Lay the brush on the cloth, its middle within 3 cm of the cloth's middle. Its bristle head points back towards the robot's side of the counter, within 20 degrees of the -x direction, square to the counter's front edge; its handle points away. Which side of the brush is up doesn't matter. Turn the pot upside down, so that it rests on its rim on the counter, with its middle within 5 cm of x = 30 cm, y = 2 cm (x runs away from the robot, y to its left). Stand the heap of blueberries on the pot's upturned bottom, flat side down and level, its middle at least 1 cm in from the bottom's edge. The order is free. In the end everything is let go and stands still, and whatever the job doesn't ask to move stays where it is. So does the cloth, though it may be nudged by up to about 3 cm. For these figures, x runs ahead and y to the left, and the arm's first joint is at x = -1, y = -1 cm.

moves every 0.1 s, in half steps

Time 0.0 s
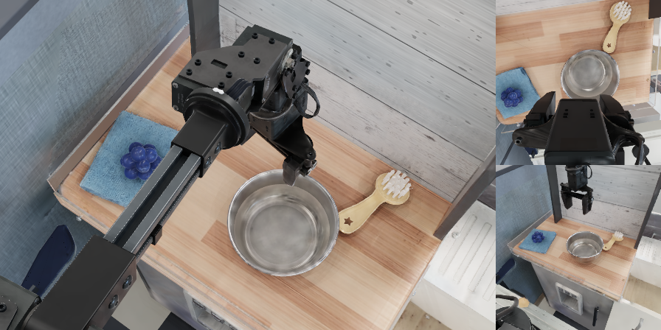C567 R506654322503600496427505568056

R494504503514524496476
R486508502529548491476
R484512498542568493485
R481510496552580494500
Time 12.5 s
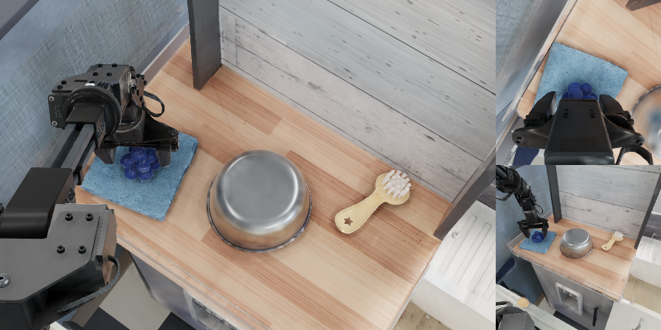C567 R470686336500600500400500503055

R501530492
R501512494
R502504496
R500504496
R502504496
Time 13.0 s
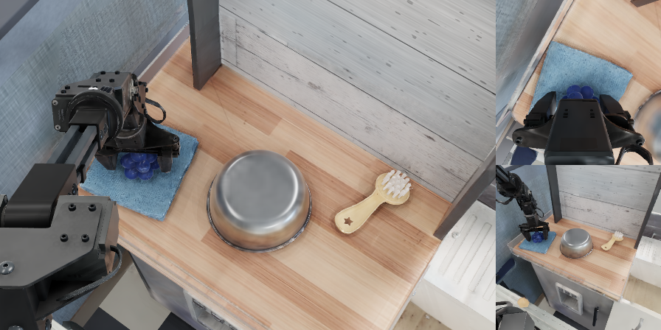C567 R470688335500600499400500502055

hold
hold
hold
hold
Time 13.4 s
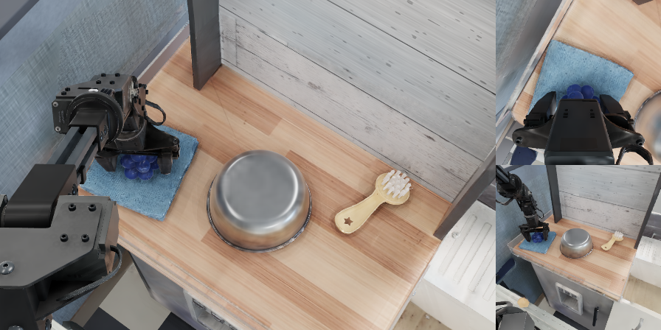C567 R470689335499600499400499502055

R500500500502502500460
R500500500502502500460
R500500500500500502460
R500498500500500500460
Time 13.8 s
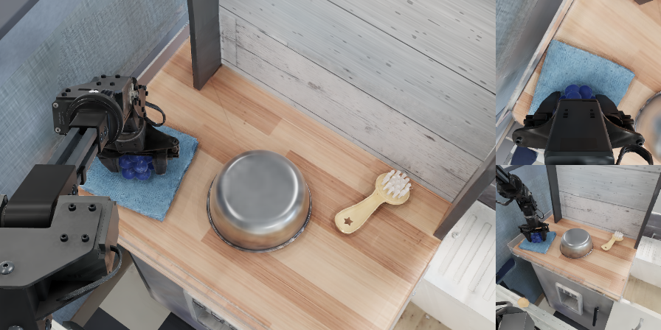C567 R470689335499600500400499502045

R500496502500500500460
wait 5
R520466496506508499490
R541436489510514499490
R578422477510528499490
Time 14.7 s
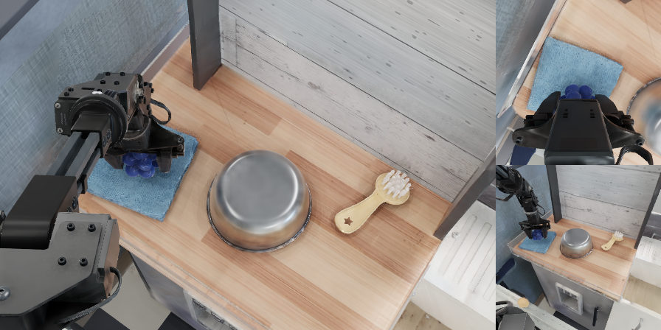C567 R473683333499600502400499507045

R610424472510540499490
R627438466506546499490
R629448468504548500490
R609480470498540500490
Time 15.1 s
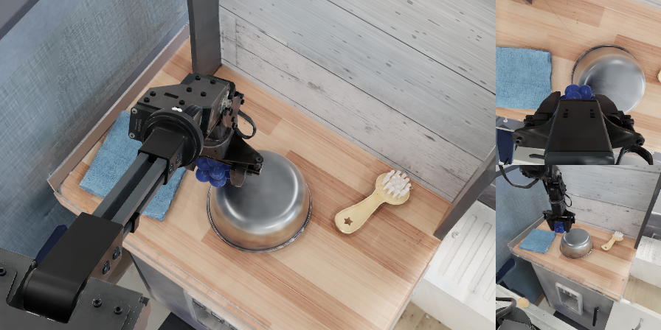C567 R495673326500600503406499535045

R589510472492534503490
R550532480492520505490
R521546486494508503490
R503532494
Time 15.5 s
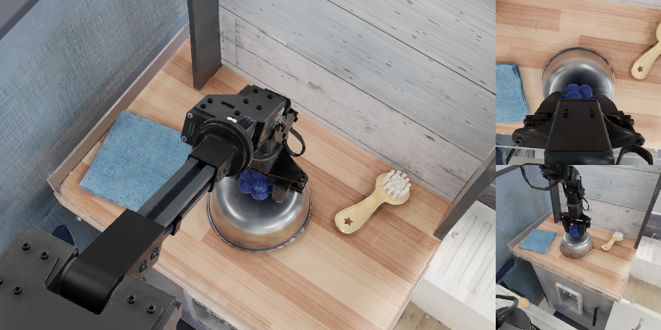C567 R504676324500600501411499545045

R502514496
R500506496
R502504498
R500506498
R502506496
hold
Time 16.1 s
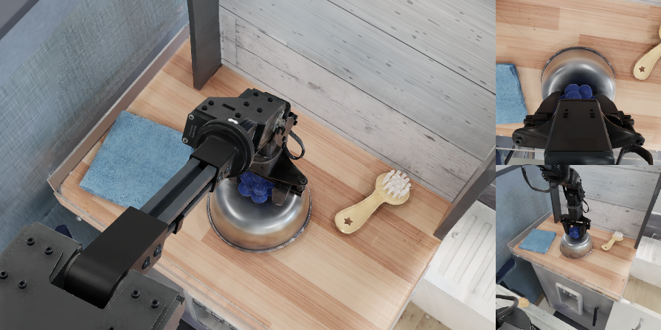C567 R504677324499600501411499545045

hold
hold
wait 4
R498498500500500502514
R500496502500500500513
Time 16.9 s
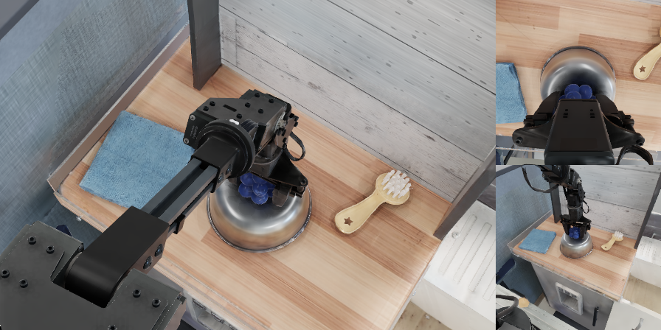C567 R504678324499600500411499545049

R502464504500502500511
R505430508502500498500
R529416505509512493500
R551408508519524490500
